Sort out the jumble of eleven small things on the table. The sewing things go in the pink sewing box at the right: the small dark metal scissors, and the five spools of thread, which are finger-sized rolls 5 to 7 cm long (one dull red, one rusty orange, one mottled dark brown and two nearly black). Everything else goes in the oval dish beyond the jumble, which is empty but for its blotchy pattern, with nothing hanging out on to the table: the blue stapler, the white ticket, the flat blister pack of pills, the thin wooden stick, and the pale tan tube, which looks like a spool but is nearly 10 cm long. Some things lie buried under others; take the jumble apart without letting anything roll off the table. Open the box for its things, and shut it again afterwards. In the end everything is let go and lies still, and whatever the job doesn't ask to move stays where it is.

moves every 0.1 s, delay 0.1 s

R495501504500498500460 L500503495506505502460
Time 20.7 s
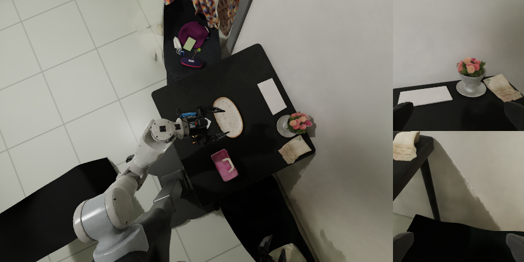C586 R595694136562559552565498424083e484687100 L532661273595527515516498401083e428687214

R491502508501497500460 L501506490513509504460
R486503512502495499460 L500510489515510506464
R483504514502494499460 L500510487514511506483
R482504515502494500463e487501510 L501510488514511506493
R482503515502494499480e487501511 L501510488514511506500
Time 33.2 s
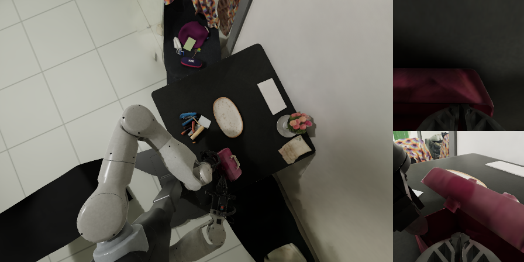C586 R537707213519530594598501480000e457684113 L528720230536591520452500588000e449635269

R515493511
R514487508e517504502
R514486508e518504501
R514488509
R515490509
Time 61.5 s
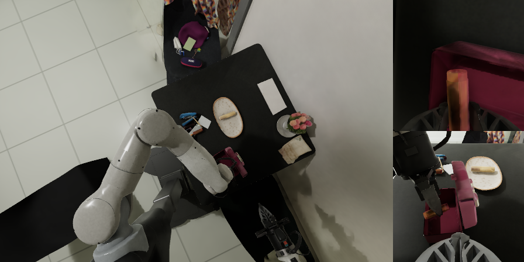C586 R570681184463550579591500542000e531661089 L546714213534594493438529573016e470617264

L506515500
L504515501
L503514501
L502511501
L502509501
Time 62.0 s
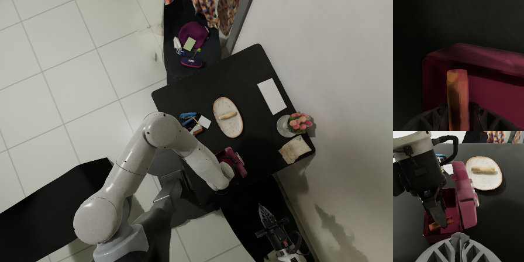C586 R570681184463550579591500542000e531661089 L549722212535593491441529575016e473621262

L502507500
L502506501
L502506501
L503506501
L503506500
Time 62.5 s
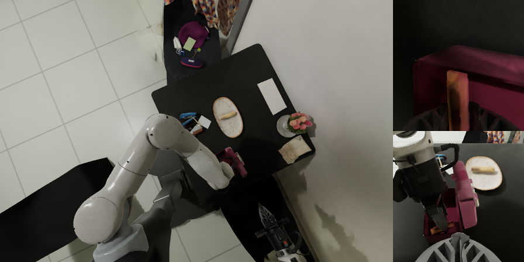C586 R570681184463550579591500542000e531661089 L550725212535593491441529575016e474623261

L502504501500499500514
L501502501500499500508
L501500501500500500505
hold
hold
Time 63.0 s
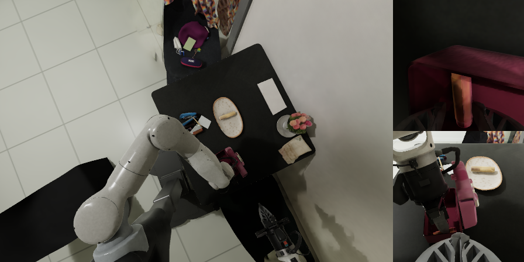C586 R570681184463550579591500542000e531661089 L550726212535593491441529575024e475623261

hold
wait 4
L498491501
L495482501
L490469502500501501500
L486460502501502502500
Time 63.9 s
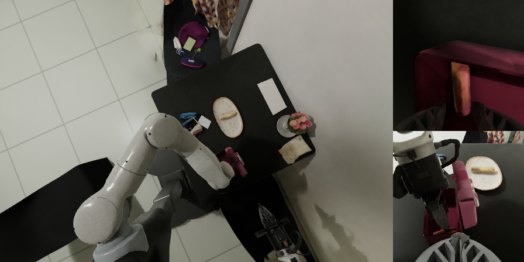C586 R570681184463550579591500542000e531661089 L548719213533594491440528575024e472620263

L483465509502504503506
L479475514502505505506
L478486522502504505500e475495510
L480493524502504504500e475500510
L481500526501503505500
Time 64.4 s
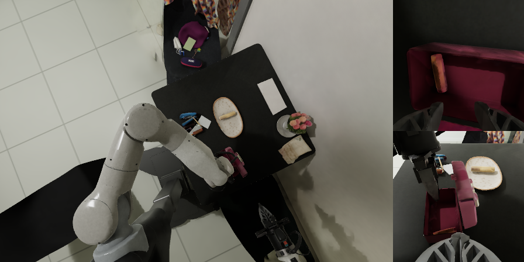C586 R570681184463550579591500542000e531661089 L538708223525596493444521580029e461613268

L482502526501503504500
L484503530502503504500
L483503529502503504500
L484503530503502504500
L483504530502503504500
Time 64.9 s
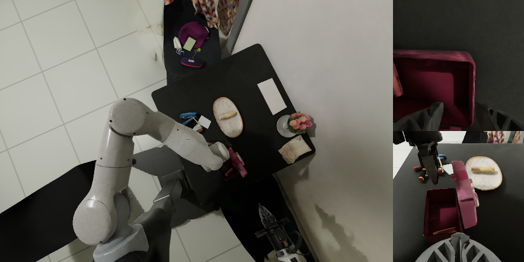C586 R570681184463550579591500542000e531661089 L528709237517598494448514584029e451613271

L483503530502503504500e480506504
L483503530502502504500e481507503
L483504529502503504500
L483504530502503504500
L483504530502502504500
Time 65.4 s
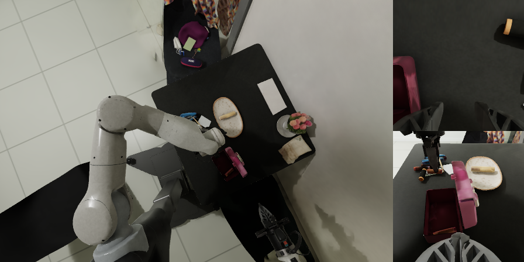C586 R570681184463550579591500542000e531661089 L519711252509600496453507588029e443614272

L484503528502502504500
L490502518
L492501515501501501500
L491501516501502502500
L491502516
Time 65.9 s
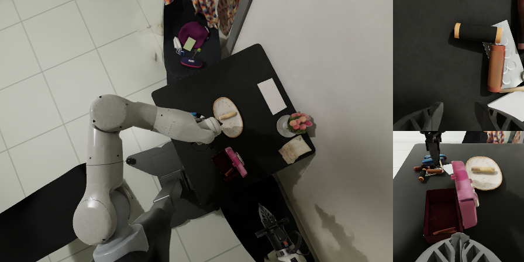C586 R570681184463550579591500542000e531661089 L513712262503600498456503590029e439615272

L493501513501501502500
L493501511
L496501509
L496501508501500501500
L496501507
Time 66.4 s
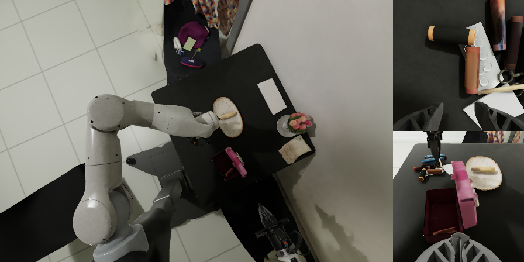C586 R570681184463550579591500542000e531661089 L510713267501600499456501590029e437615272

L496501507501501501500
L496501506
L497501505
L498501503
L498501502e502495500
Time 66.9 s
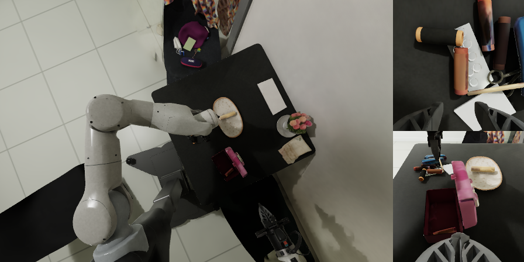C586 R570681184463550579591500542000e531661089 L509713270500600500457500590029e436615272

Le503495500
L501499502
hold
hold
hold
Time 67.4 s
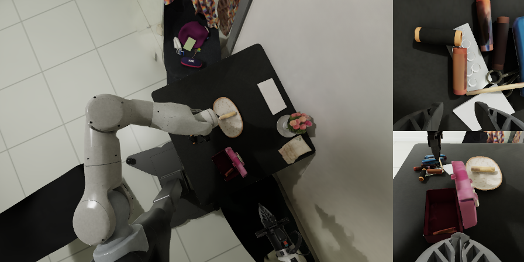C586 R570681184463550579591500542000e531661089 L509713270500600500457500590029e437614272

hold
hold
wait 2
L494507497
L488514494
L485523491
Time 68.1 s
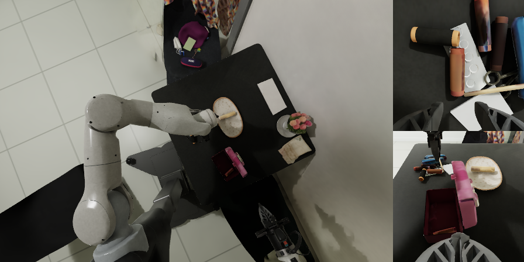C586 R570681184463550579591500542000e531661089 L507716270501600501457500590029e437615272

L489528492
L493526494
L497523498
L499516500
L498512500
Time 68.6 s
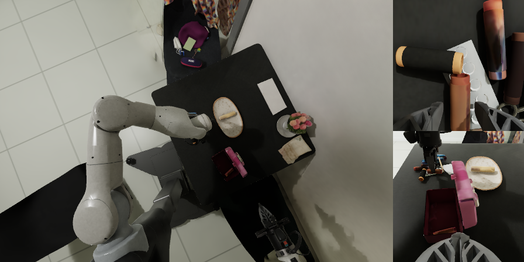C586 R570681184463550579591500542000e531661089 L504727268501600500457500590029e438617272

L499506500500499501470
L498503500500499501470
L499501499500500500484
L499501499500500500484
L499501499500500500484
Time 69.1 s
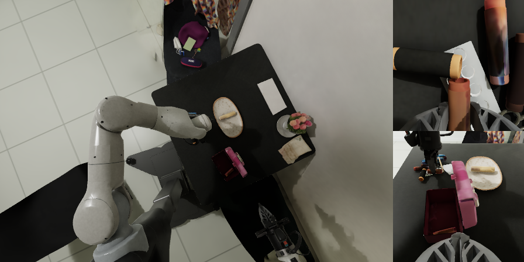C586 R570681184463550579591500542000e531661089 L504729268500600501457500590017e438618272

L499494499
L499486499
L501473499
L502464498
L503465498
L503470498
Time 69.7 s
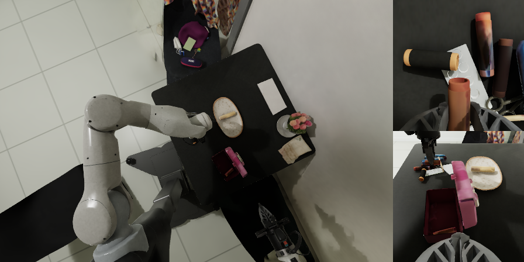C586 R570681184463550579591500542000e531661089 L504716268500600501456499590017e434615272

L502484499
L502495499
hold
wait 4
L507498490499499499490
L514497481499498498490
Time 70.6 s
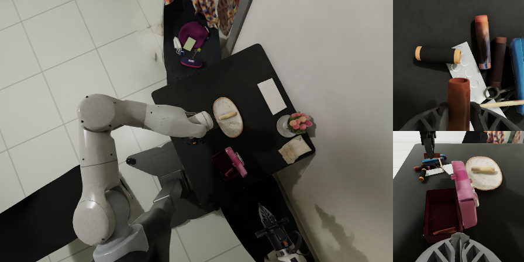C586 R570681184463550579591500542000e531661089 L505712266500600500456500590017e433614272

L519497475499498498490
L520497473499498498490
L520497471499497497490
L519498471499497497490
L518498471499498498490
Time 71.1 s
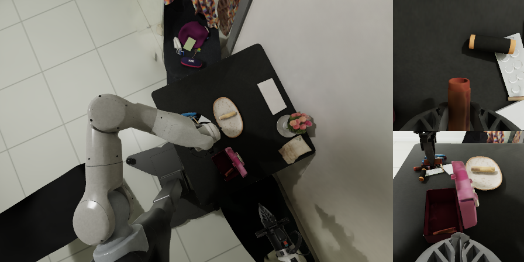C586 R570681184463550579591500542000e531661089 L515710252506600498451504587017e441612272

L518498471499497498490
L519498471499497497490
L519499471499498498490e520506497
L519499471499497498490e520508497
L519499471499497497490
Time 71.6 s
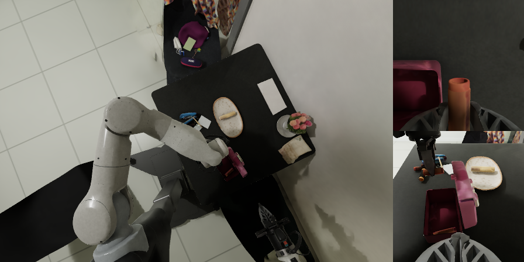C586 R570681184463550579591500542000e531661089 L526709237511599497447508584017e452613270

L518498471499497497490
L518498471499497498490
L519499471499497498490
L520501473499497497490
L520509476499496497490
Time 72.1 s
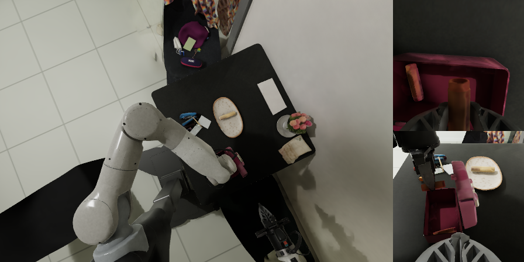C586 R570681184463550579591500542000e531661089 L536708222517599497443513581017e464615267

L520516479499496497490
L515523487499496498490e515521492
L511525494499497498490e509522495
L506521497
L504517499
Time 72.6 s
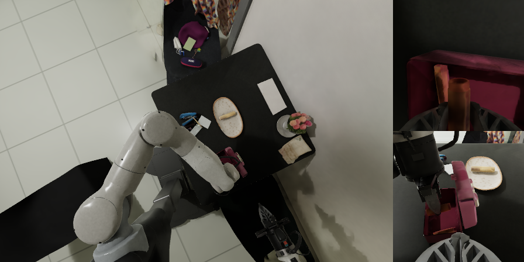C586 R570681184463550579591500542000e531661089 L543717215521598495440517578017e472621263

L503516501
L501515501
L501512501
L500511501
L500508501
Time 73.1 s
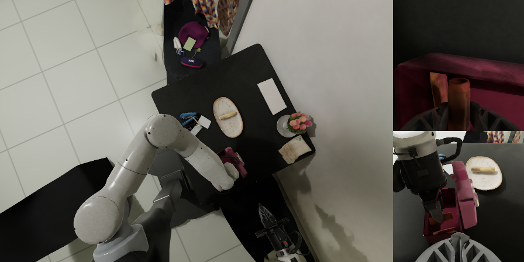C586 R570681184463550579591500542000e531661089 L544723215521598495440517578017e474625261

L501507500
L502507500
L501508501
L501508501
L500505501500499500514
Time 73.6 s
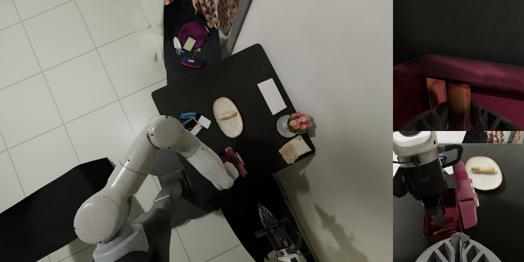C586 R570681184463550579591500542000e531661089 L545726215521598496440517578017e475626261

L499503501500499500508
L499502501500499500505
hold
hold
hold
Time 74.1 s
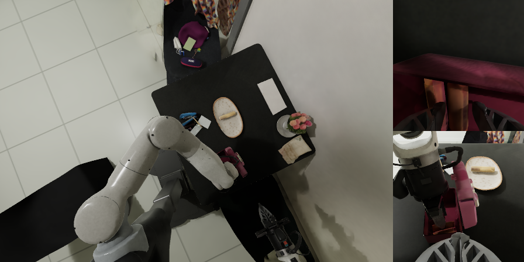C586 R570681184463550579591500542000e531661089 L545727215522598496439517577025e474626261

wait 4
L499491500
L497481500
L497468500500498500500
L495463501500495500500
L492466504499489501500
L487472507498484502500
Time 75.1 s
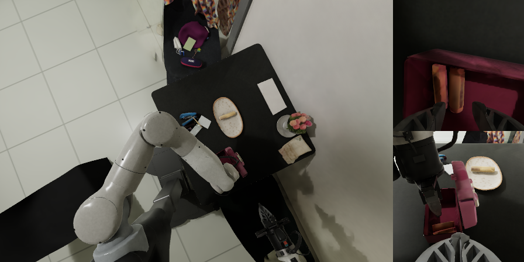C586 R570681184463550579591500542000e531661088 L541714217520598497431516571025e469621264

L483481512498483503506
L481487516499483503506
L479494520499483503500e475505510
L478498521498484502500e473507509
L475503521498484503500
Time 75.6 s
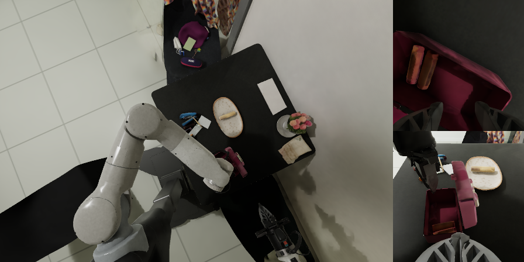C586 R570681184463550579591500542000e531661088 L532708225516599501413514547030e460620268

L476503521499485503500
L476504522499485503500
L475504522498484503500
L475503522498484503500
L476503521498484503500
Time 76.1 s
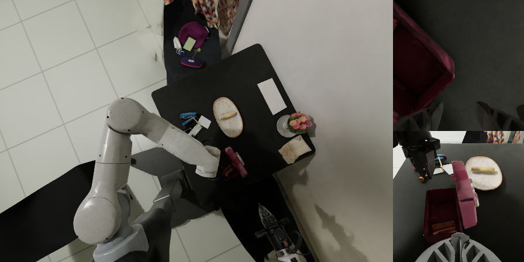C586 R570681184463550579591500542000e531661088 L518710239510599502402509516030e445621271

L476503521499484503500
L476503522499484503500
L476504522498484503500e474505499
L477504521498485503500e475505499
L486502514499491502500
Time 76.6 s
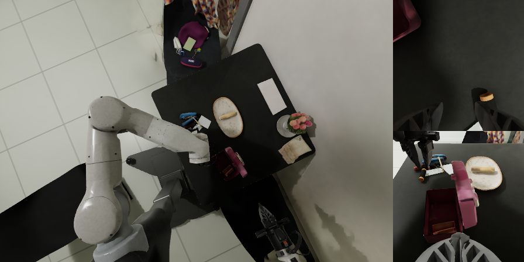C586 R570681184463550579591500542000e531661088 L506712251504600501401504486030e433622272

L489501512500492501500
L488501513499491501500
L488502511499492502500
L491501510500493501500
L492501508499494501500
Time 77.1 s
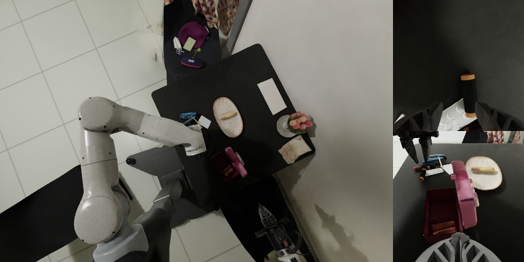C586 R570681184463550579591500542000e531661088 L500712256502600501404502473030e426622271

L494501507499496501500
L496500506500496501500
L496500505500496500500
L496500505499497500500
L495501505499497501500
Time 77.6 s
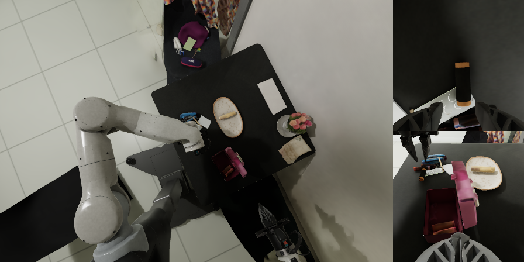C586 R570681184463550579591500542000e531661088 L497713259501600500406501466030e424621271

L496500505500497501500
L498500503
hold
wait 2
L502508495
L504516489500498500500
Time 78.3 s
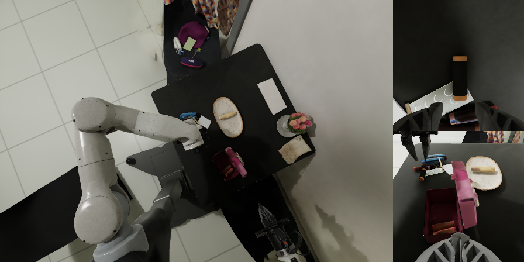C586 R570681184463550579591500542000e531661088 L497714260500600501407500463030e424622271

L503525489
L502529493
L499527497
L499523499
L499516500
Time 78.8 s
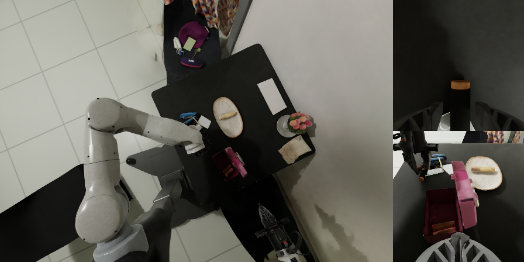C586 R570681184463550579591500542000e531661088 L498726256500600501407500462030e429625271

L499511500
L500506500499500500470
L500502500499500500470
L500500500500500500483
L500500500500500500483
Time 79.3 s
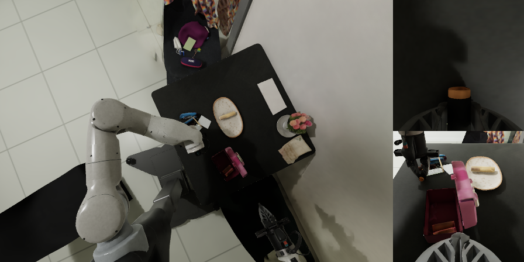C586 R570681184463550579591500542000e531661088 L498730256500600500407500462018e430626271

L500500500500500500483
L500495500
L500490500
L502482500
L503478500
L503471500
L502467499
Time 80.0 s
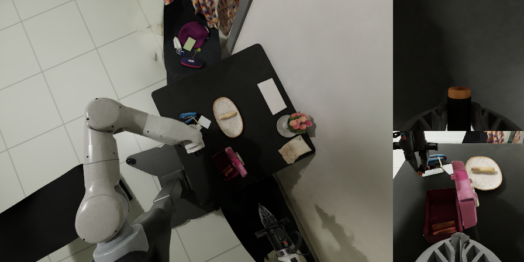C586 R570681184463550579591500542000e531661088 L497721257499600499408499462018e428624271

L503472499
L502479499
L502489500
L502496500
hold
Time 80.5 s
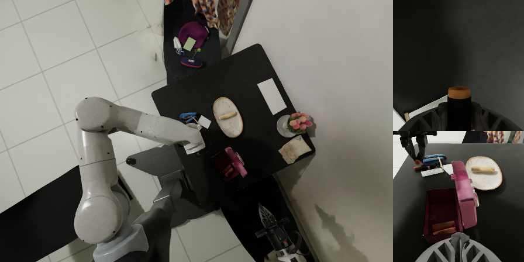C586 R570681184463550579591500542000e531661088 L498712256499600500408499462018e426622271

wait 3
L509498493501506499490
L516497485501512498490
L521497479501516498490
L522497479502518498490
L523497478502518497490
